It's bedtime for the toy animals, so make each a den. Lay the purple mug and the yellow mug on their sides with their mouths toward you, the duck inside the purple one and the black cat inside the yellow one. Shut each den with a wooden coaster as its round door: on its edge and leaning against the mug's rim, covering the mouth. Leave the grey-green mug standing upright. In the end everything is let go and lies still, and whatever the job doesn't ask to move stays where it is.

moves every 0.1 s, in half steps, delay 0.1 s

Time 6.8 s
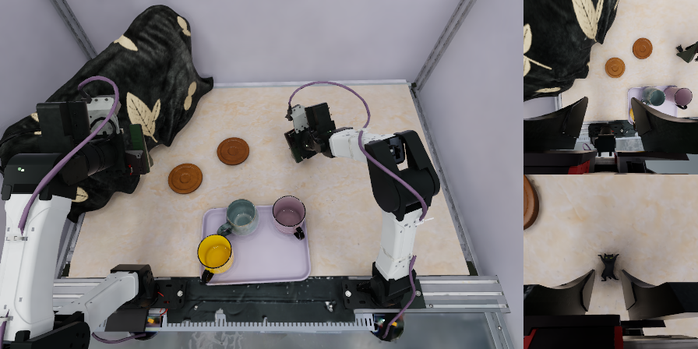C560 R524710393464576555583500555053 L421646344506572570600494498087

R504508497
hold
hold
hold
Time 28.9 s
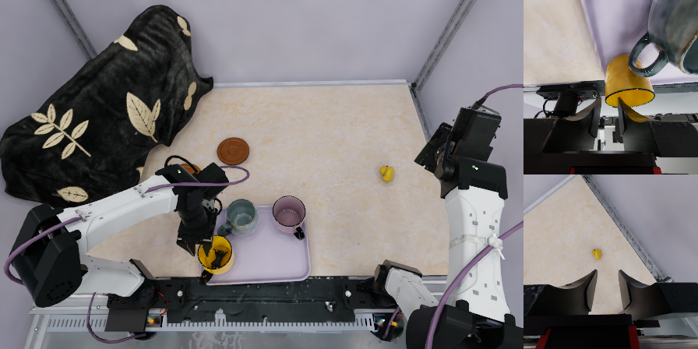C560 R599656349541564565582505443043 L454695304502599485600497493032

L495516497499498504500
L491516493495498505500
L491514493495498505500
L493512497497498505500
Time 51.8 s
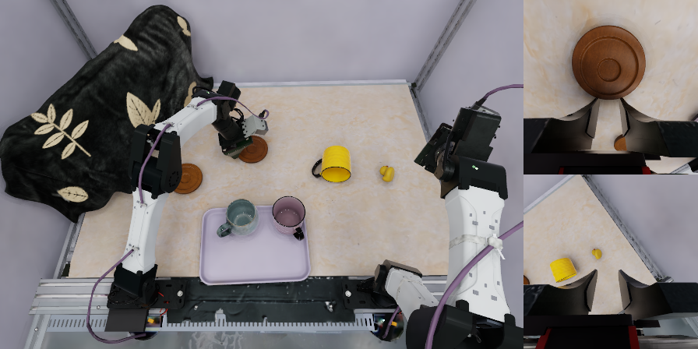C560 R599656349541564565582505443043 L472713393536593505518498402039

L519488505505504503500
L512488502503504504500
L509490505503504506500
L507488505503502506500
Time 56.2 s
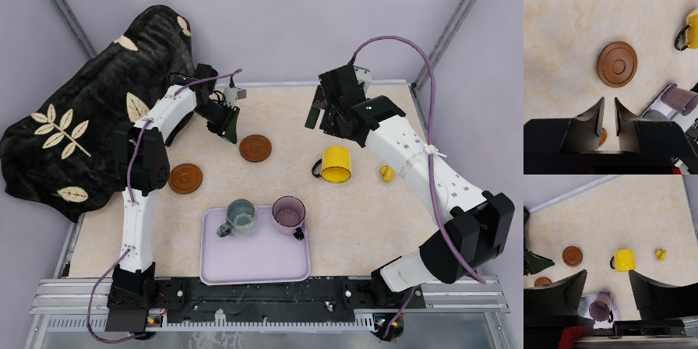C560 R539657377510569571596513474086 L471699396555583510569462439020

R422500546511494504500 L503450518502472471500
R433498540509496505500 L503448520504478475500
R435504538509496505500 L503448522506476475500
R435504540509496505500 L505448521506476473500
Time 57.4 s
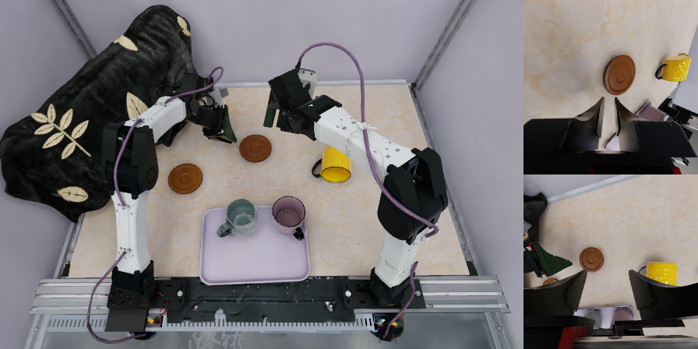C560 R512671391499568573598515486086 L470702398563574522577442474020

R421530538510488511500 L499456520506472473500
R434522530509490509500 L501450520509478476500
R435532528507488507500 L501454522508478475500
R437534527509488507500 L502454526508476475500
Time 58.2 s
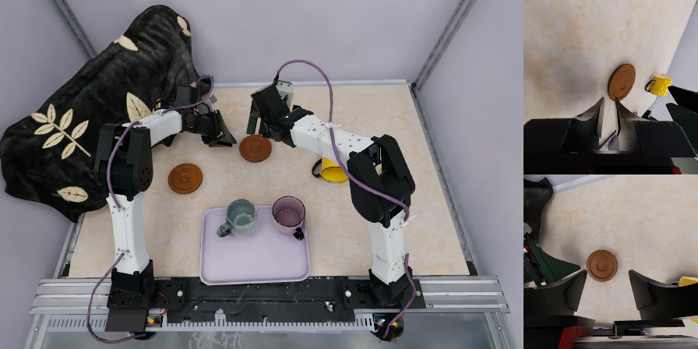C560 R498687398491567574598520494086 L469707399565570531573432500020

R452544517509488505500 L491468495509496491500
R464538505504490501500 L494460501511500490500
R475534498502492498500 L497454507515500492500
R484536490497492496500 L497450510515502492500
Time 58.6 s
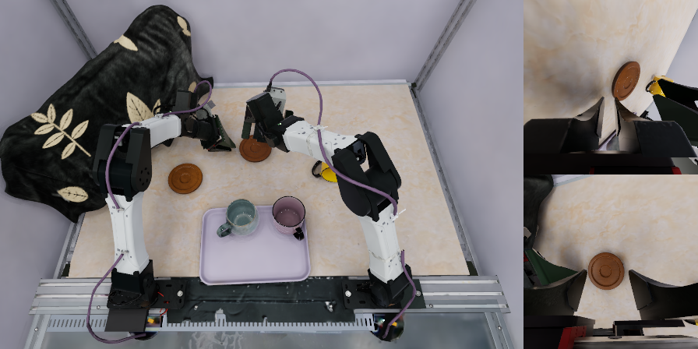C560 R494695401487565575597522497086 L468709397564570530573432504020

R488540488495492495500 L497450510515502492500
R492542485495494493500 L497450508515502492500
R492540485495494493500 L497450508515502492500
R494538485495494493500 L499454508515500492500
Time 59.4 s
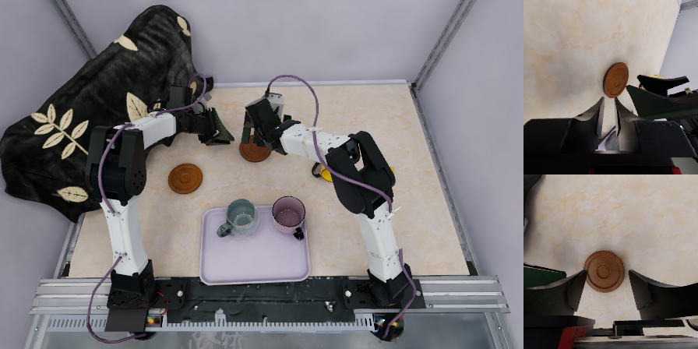C560 R493701401488568573598520498086 L468701398567565536570428498020

R492520485497494496500 L500514498
R490518487497494496500 L498514498
R492516487497496496500 L500514498
R492516487497496496500 L500514498
R492516489497496496500 L500514498
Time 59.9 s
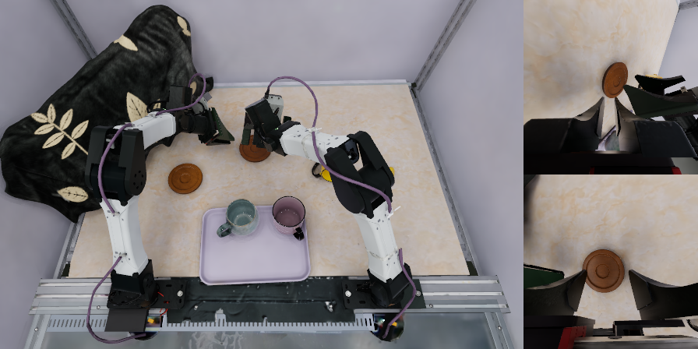C560 R493702400488568572598520498086 L468701398568564535569428498020

R495512493 L500514498
R500506498 L500514498
L500512498
L500508498
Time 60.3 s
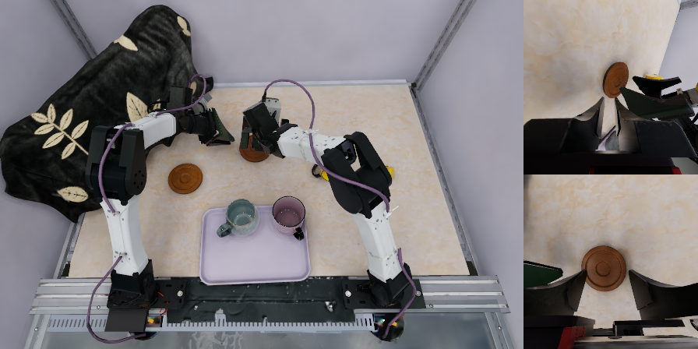C560 R492704399487569571598518500086 L468702398568565535569428499020

hold
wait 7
R497500508504500501500 L506504513506496501500
R494502515507500505500 L512508525510494499500
R496510515507500503500 L517520522508494499500
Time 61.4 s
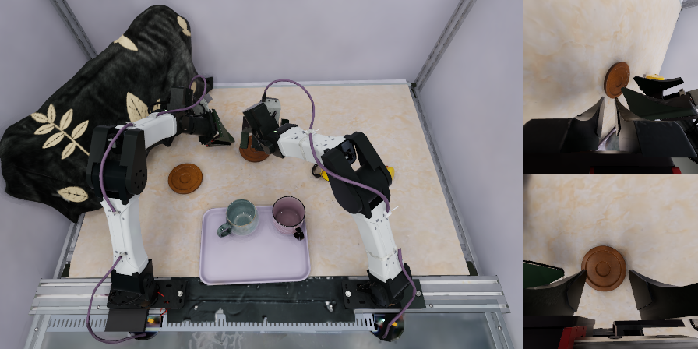C560 R492704399487569571598518500086 L468703399568565535569428499020

R499520510 L518530514504496501500
R505528505 L519536503
R507532503 L520534497498500502500
R507528505498500498500 L520528497
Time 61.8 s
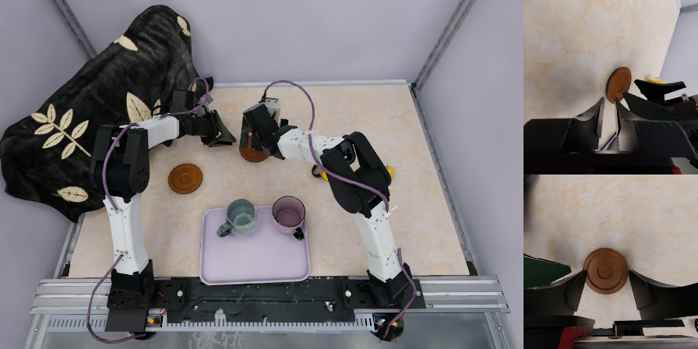C560 R491705400486567573598520501086 L470706400567564537569428499020

R505522507 L514522500
R505522505 L514520498500500502500
R504522501498500498500 L512520496498500502500
R506522501 L513522494
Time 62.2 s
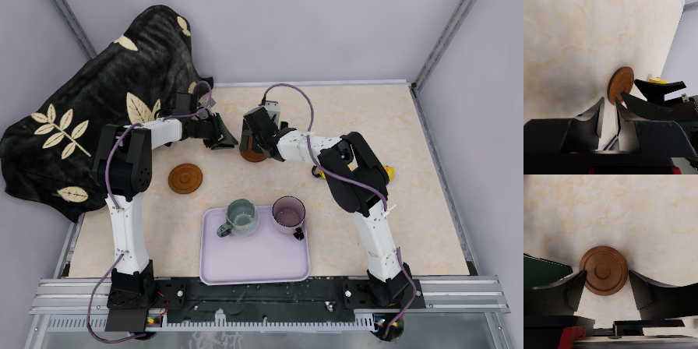C560 R492708399486568572598519501086 L471708399568564536569428499020

R506520501 L512518496
R506520501 L510514497
R504516501 L508510499
R504514501 L508508501
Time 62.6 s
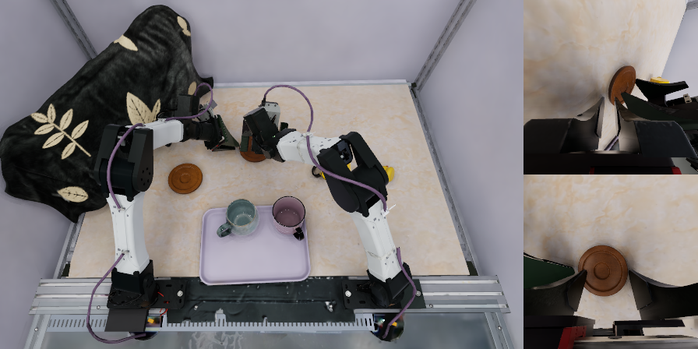C560 R492709399486568572598519501086 L471710399568565535569428500020

R504514501 L508508501
R504514501 L508508501
R504512501 L506508499
R504508501 L504506499
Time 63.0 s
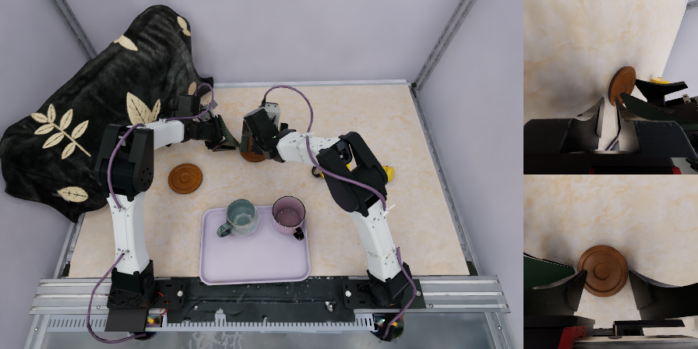C560 R492709399486568572598519501086 L472710399567565536569428500020

R504508501
R504508499
R504508497
R503508495
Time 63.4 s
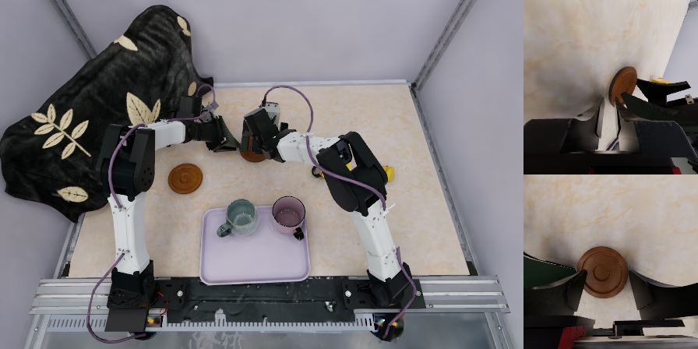C560 R492709400486568572598519501086 L472711399567565536570428500020

R503508495
R504506497
R503508495
R503506495
R504506497
R503506495 L502498502
R503506495 L505498503
R503506495 L513498504
R503506495 L521498503
R504506497 L527498502
R504504497 L529498504
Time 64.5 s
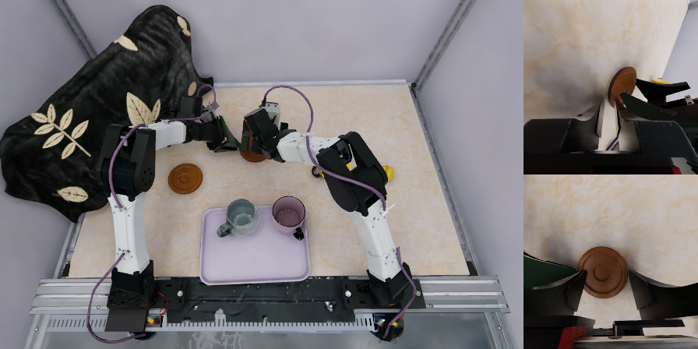C560 R492709400486568572598519501086 L473711399567565536570428501020

R502506498 L527498506
R504506497 L523498507
R501504496 L523498507
R501504496 L525498506
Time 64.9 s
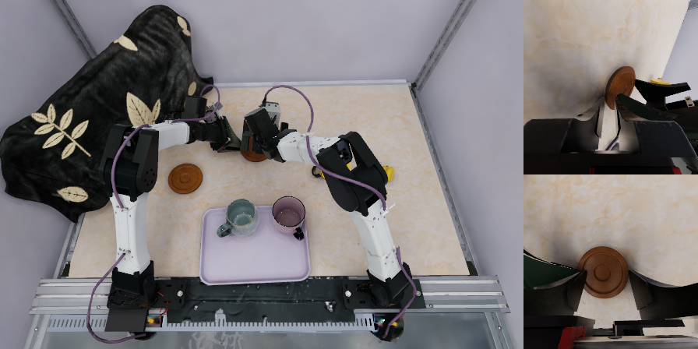C560 R492709400486567573598519501086 L476711398567565536570428501020

R494508487490496503500 L529498504
R489512477483494509500 L531498504
R486512472472488518500 L529498502
R481510464462484528500 L528498500
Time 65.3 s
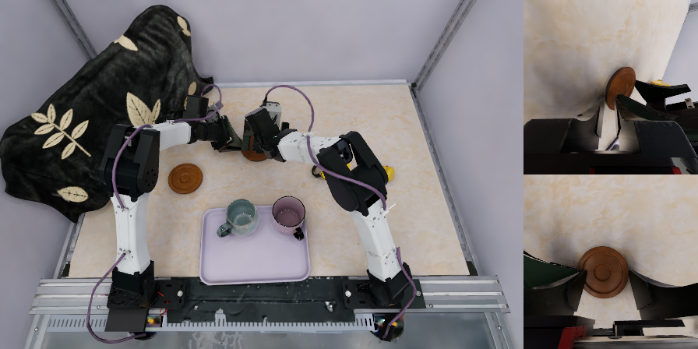C560 R493709400487568572598519501086 L476711399566566537570429502020

R481504466453480537500 L526498500502506498500
R481500466450478542500 L526498500502506498500
R481498464448476544500 L526498498502506498500
R480496462448476544500 L524498497500506498500
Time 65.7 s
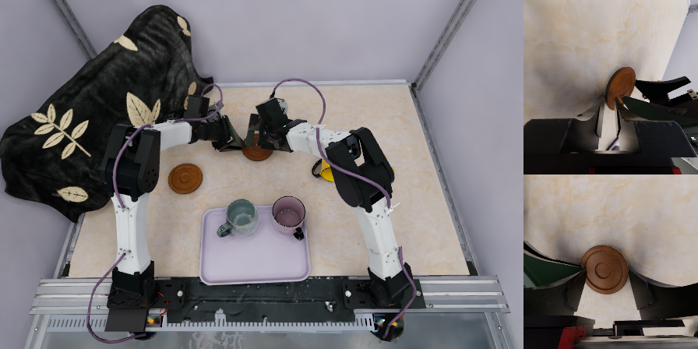C560 R494708401473574561595532503086 L477711399566566537570429502020

R480494462450474542500 L520498497
R480492462451474541500 L514498496
R478490461453470541500 L507498495
R478488461456468543500 L505498493
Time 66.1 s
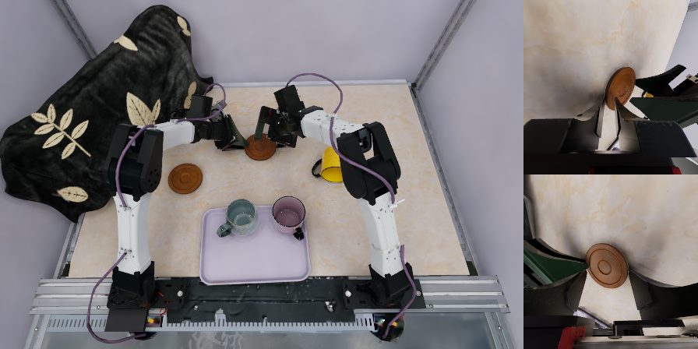C560 R497707401455578544587549502087 L479711400566565537570429501020

R478486461458466543500 L505498493
R478482461460464544500 L503498493
R474478473476468540500 L503498493
R471474484487474538500 L501498496
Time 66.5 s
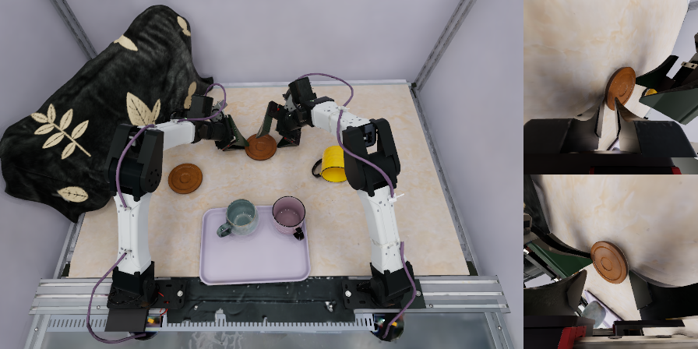C560 R498706402437573527576565500087 L480711400566565536570429500020

R467470497499480536500 L501498496
R463464509507484535500 L501498496
R461466512510486529500
R469466509511488533500
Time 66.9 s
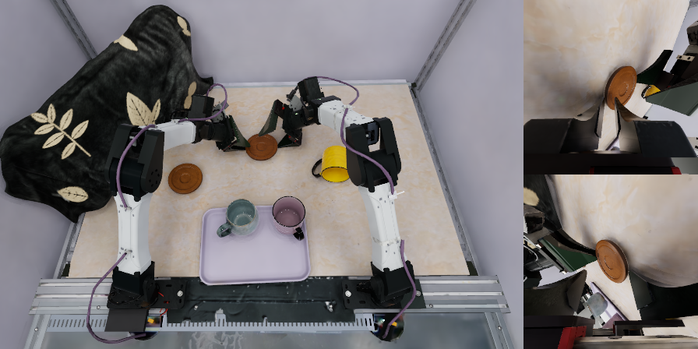C560 R499705402426565520566575499087 L481711399567566535570428500020

R482468505511490535500 L489500508
R486470504511492531500 L485498510
R492476503507496521500 L486498512
R492484501505498509500 L486498512
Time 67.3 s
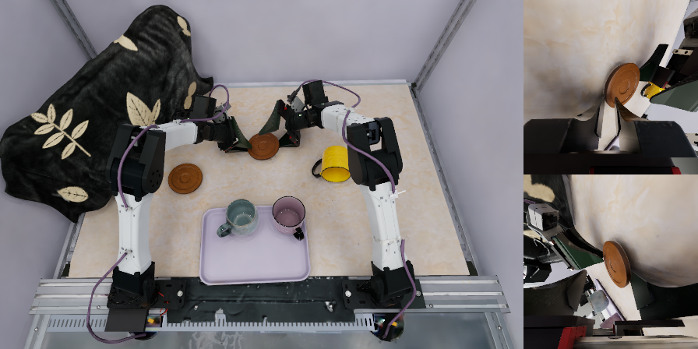C560 R498704402417553518555584502086 L482711397568565533569428499020

R494490501 L487498510
R498494498502500502500 L491498509
R499498496 L491498507
R503502495500502498500 L493498507
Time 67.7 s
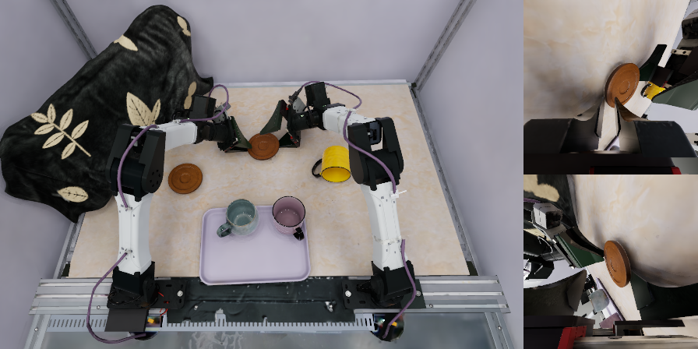C560 R499704402415550517551586502086 L482711398568565533569428500020

R501502496 L495498507
R501502494 L497498505
R499500496499502494500 L499498504
R499502494499502494500 L499498504
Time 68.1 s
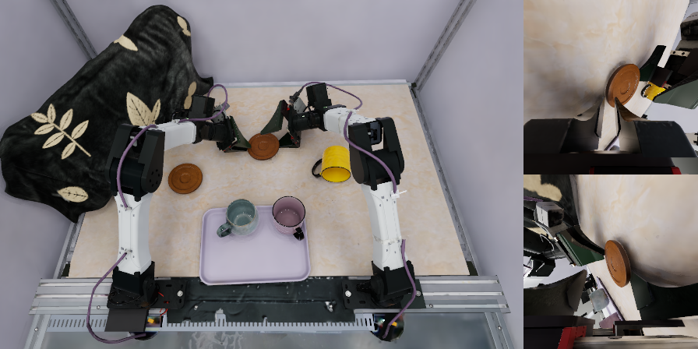C560 R499704402414548517549587502086 L481711398568565534569428500020

R499502494499502492500 L499498504
R499502494499502492500 L499498504
R499500496499502494500 L499498504
R499500496499502494500 L499498504
R499500496499502494500
hold
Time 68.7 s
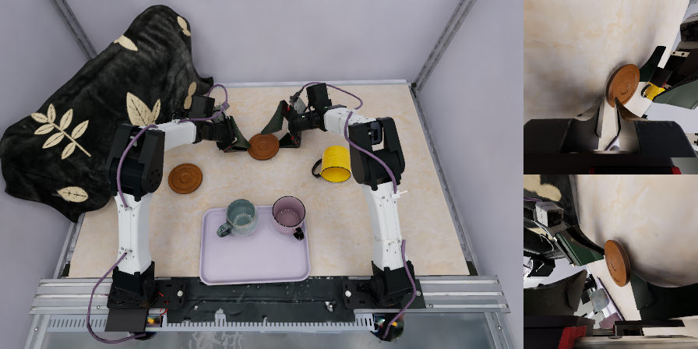C560 R499704401415549518550586502086 L481711398568565534569428500020

hold
hold
hold
hold
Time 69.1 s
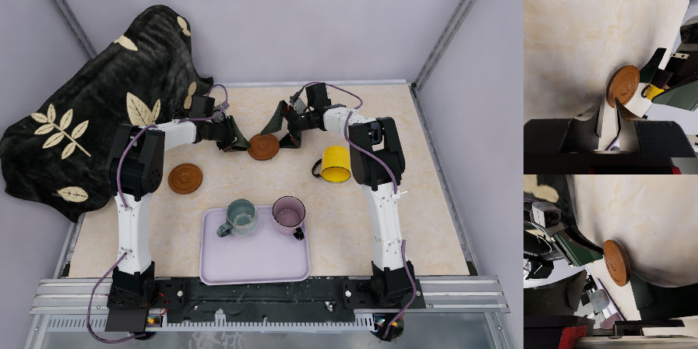C560 R499704401416551518552585501086 L481711398567565534570428500020

hold
R500500486496492501460
R502502473488486502460
R504490475487482506460
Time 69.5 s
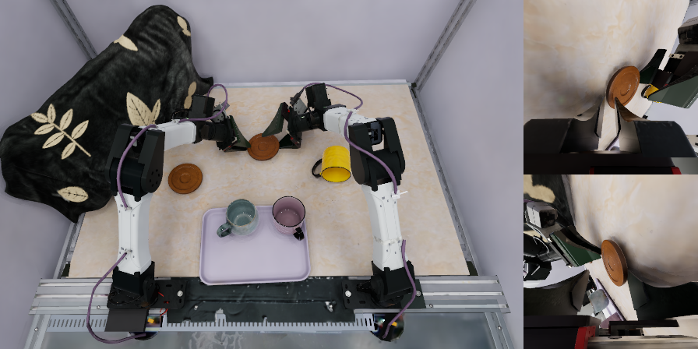C560 R500706400418555517555584498063 L481711399567565534570428500020

R499470494494480513460
R496450513501480520460
R497436519503480524471
R492440531509484523484 L505508491
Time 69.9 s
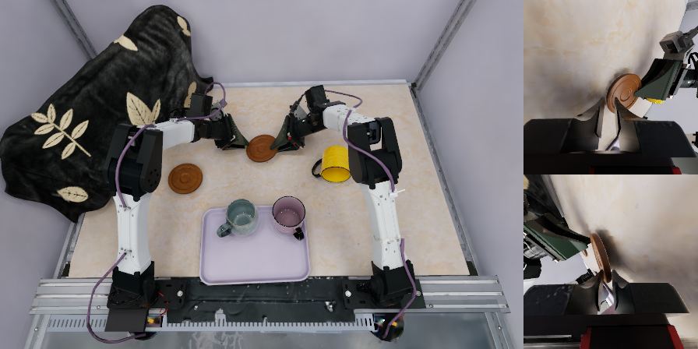C560 R502708395419558505558581493016 L479710400566565537570429500020

R494452543513488522486 L512506486
R496460541515494520487 L506506483498506498500
R495462537515496520487 L497504480498508498500
R498456525511496517487 L476496475492506501500
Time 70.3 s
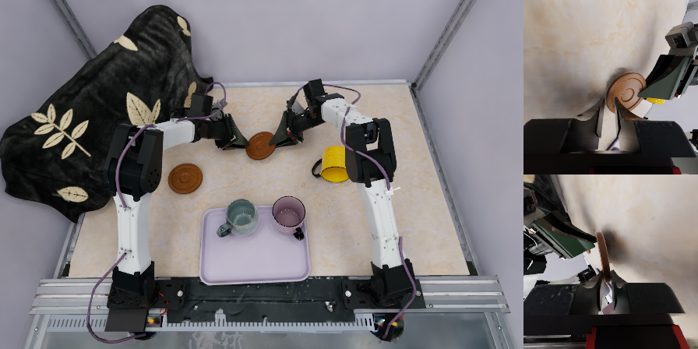C560 R501705397418557501556582495014 L480710400566565537570429500020

R499448518506498515490 L459488468486506502500
R502422514502498516490 L441462480499500506500
R501400510500498516490 L429434498516494512500
R509388507514490512490 L420416493525490519500
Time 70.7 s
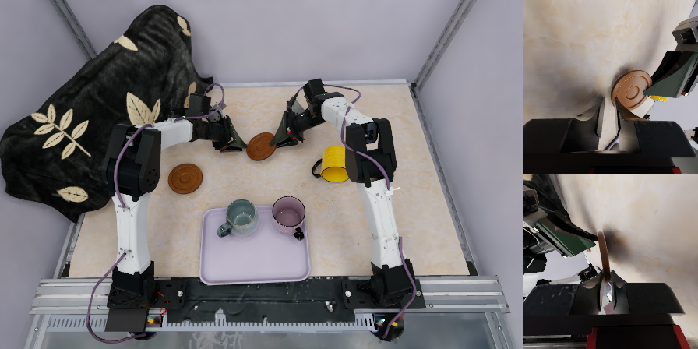C560 R501704395418557498557582492013 L476711398565568534572431500020

R513384504528482512490 L421406483531488522500
R515392504536480513489 L430420478527490520500
R522394497540478510489 L429434468523490521500
R529386494546476511489 L429446468524490523500
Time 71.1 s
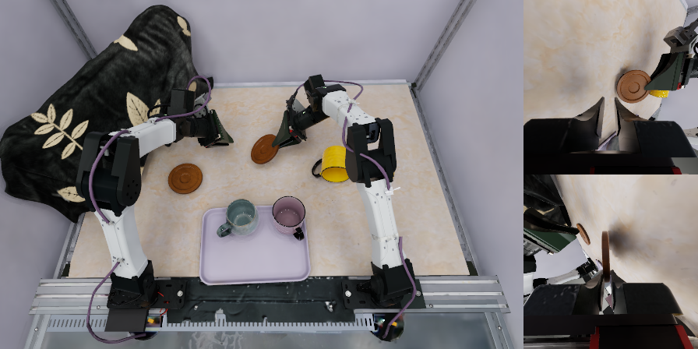C560 R504700391420560492560580496012 L467698395558568545578437495020

R529380494548476511490 L426454462519488521500
R535382489548474511490 L422446463524488523500
R540396482546474509490 L422436465526488523500
R537412478542474508490 L426442464523488521500
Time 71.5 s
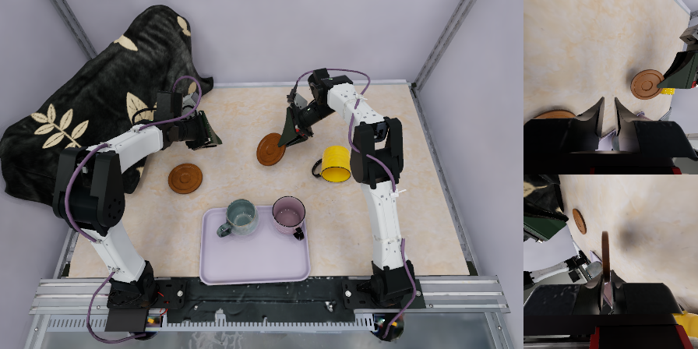C560 R508692387423564490562577514012 L458691389549568554584446493020

R541424476539474506490 L426444462524488523500
R541424478541474506490 L423448459522488523500
R540426480539476506490 L427458456518488524500
R542426480541476506490 L425454454518488524500
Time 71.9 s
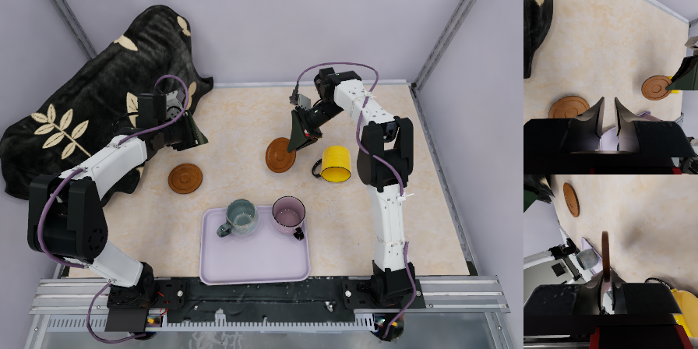C560 R515689379429568485563572530012 L449682384540565565589455491020

R544428481541476506490 L424454452518488524500
R540434484539478506490 L429460454515490522500
R540438484539478506490 L426460452518490524500
R540444484541476504490 L426460452518490524500
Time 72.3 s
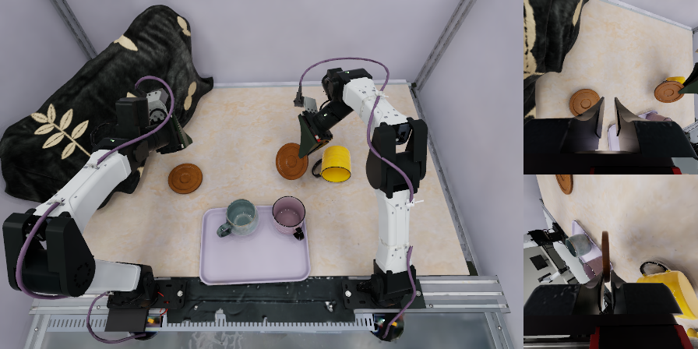C560 R523685372434573483561566544012 L440672378531560574593464490020

R536448487539478504490 L433468453515490522500
R537450489539478504490 L431462454517490522500
R539452490539478504490 L431460454518490524500
R536458495537480505490 L437466457515490522500
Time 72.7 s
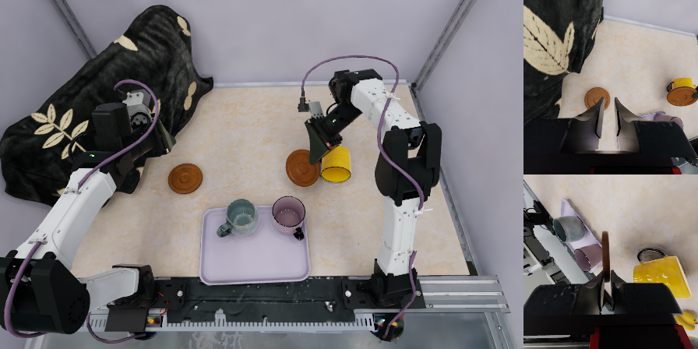C560 R530683365440578481557558558012 L431664372523553581596474490020

R536460495539478502490 L437462455517490522500
R536464497539476502490 L435462455517490522500
R530466500537480505490 L442472460515492518500
R533468501539478502490 L444470462514488514500
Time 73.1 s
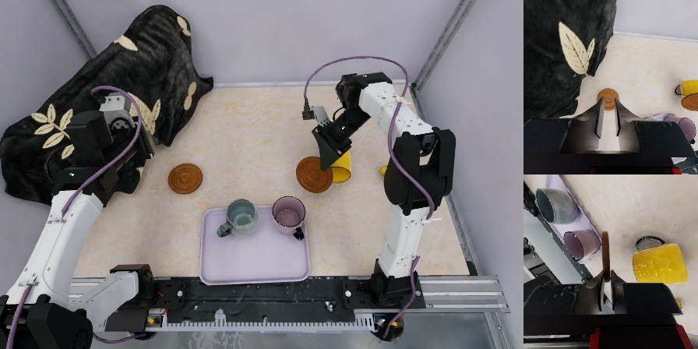C560 R537682359447583481551549571012 L423655366514545588599485492020

R537472503542476500490 L451472467514486510500
R524472513537482503490 L464488475507490505500
R523476519541480502490 L478502485503492504500
R522480527543478502490 L489514494
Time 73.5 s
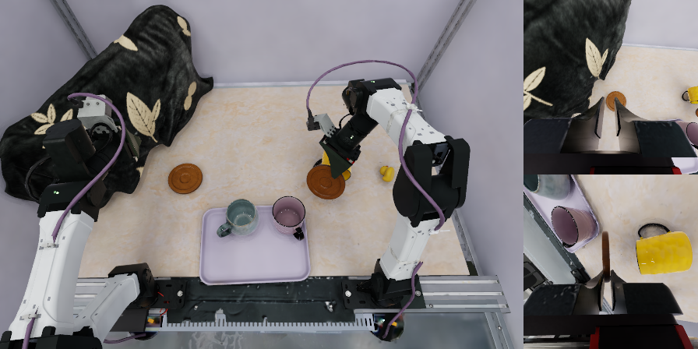C560 R543682354454587482544540581012 L416648362506536593599490497020

R526490527546474499490 L493522497
R523490535548472497490 L492518497
R513486545545480502490 L492518497
R506486554545482502490 L493514497
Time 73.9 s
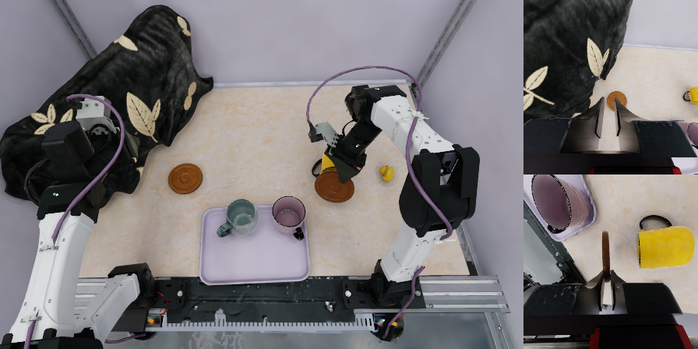C560 R548684351463591484533530590012 L416649362506537593600490497020

R500490557543484504490 L496510499
R498490557541484504490 L496502499
R489486550535488507490
R480482543530492510490
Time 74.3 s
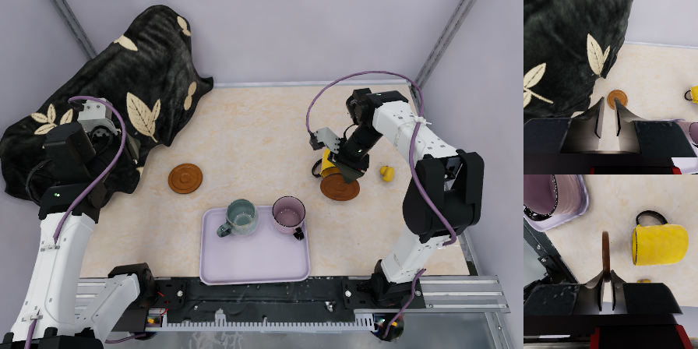C560 R552686352469594488525520595012 L415650361506538592600491498020

R473480534524496513490
R470478531522498515490
R473476534522500515490
R473474538522502515490
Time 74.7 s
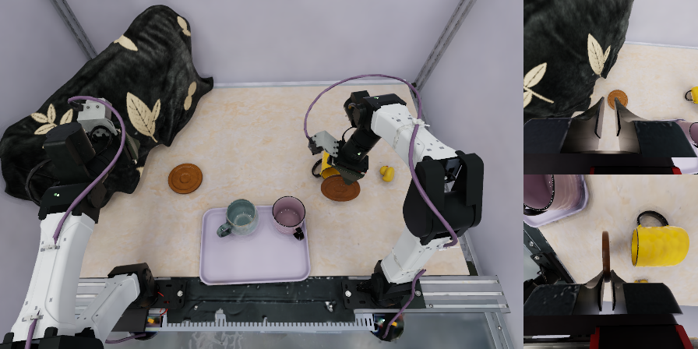C560 R552687351471595488522518596012 L415650361505538592600491498020

R474472540522502515490
R474472540523502517490
R474472540523504517490
R475474538520504515490
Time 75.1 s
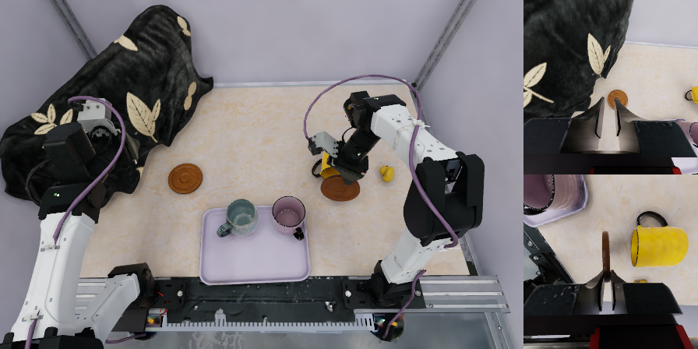C560 R552687352471595490521516596012 L415650361505538592600491498020

R478480531514502514490
R483486523508502511490
R488492516505502507490
R493496509
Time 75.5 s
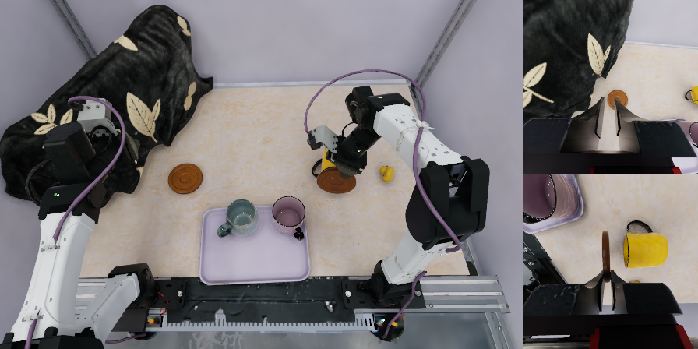C560 R549684355465594497520510597012 L415650361505538592600491498020

hold
hold
R504502497
R504502497
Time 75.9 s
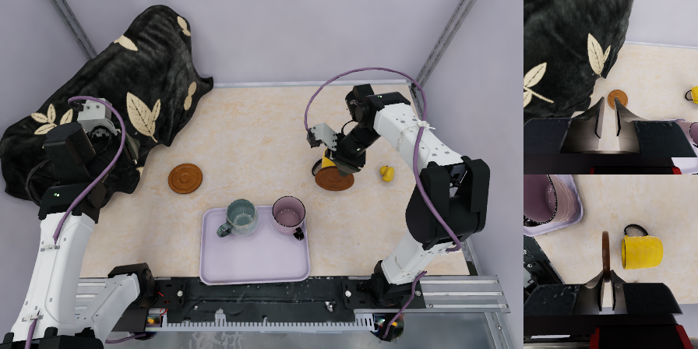C560 R548684356464593499520509597012 L415650361505538592600491498020

R504502497
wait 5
R505508507502496500490
R504516516504492499490
R511528519504488499490
R511540521504486499490
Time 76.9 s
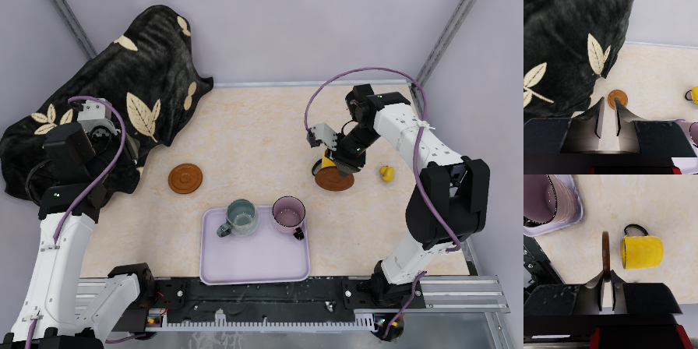C560 R548684356464593499520509597012 L415650361505538592600491498020

R515544520502488500490
R514544514498490500490
R513542504496492499490
R512542498492494499490
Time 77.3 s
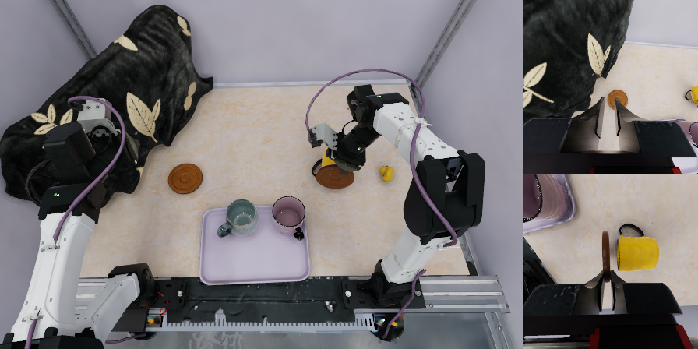C560 R550688360464593499518508598012 L415650361505538592600491498020

R509536495494494499490
R510534499494496499490
R507530503496496499490
R505530507496496499490
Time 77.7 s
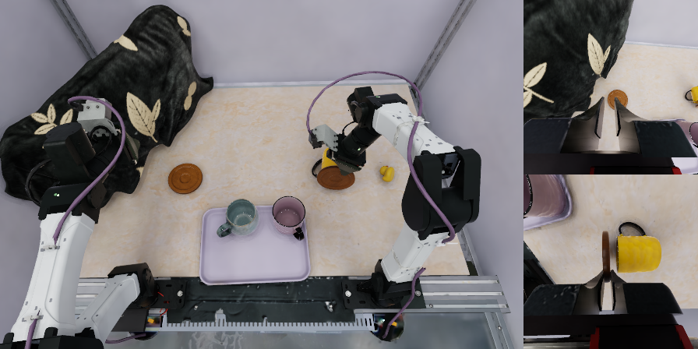C560 R551690360464593497518509598012 L415650361505538592600491498020

R505526507
R505518505
R505512505
R505508505
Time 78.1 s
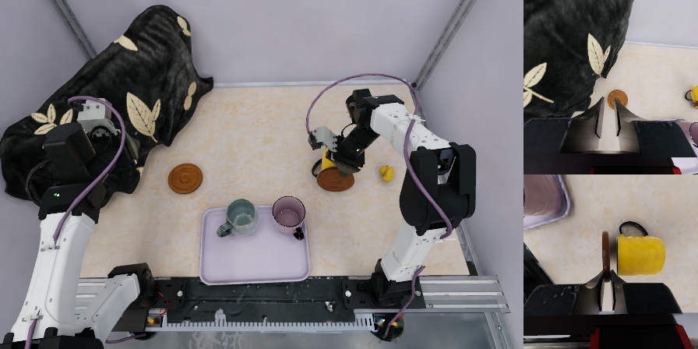C560 R551692360465593495518512598012 L415650361505538592600491498020

R505508505
R505508505
R505508503
R503508504
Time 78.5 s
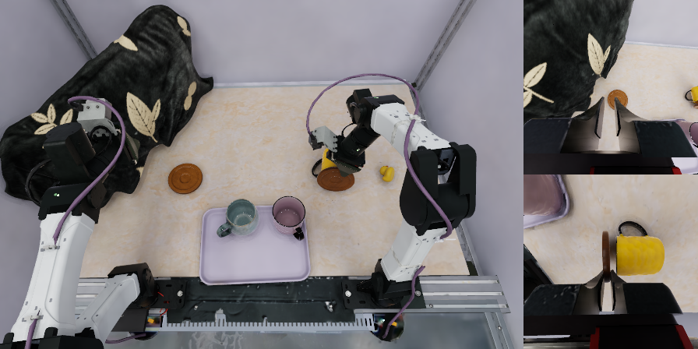C560 R551693361465593495517511598012 L415650361505538592600491498020

R502508502
R502508502
R502508502
R502508500
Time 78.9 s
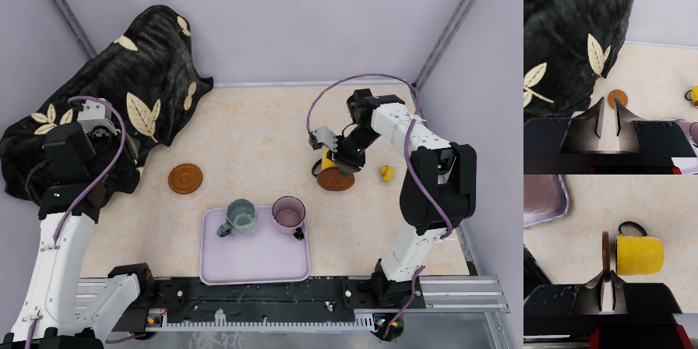C560 R552693361464593495516511598012 L415650361505538592600491498020

R502506500
R502506500
R502506500
R502506498
R502506498
R501504494496500499514 L502506488494502499500
R503500492496500499509 L504514475488502498500
R501494492496500499508 L506508447483504496500
R501478492 L511498424481506497500
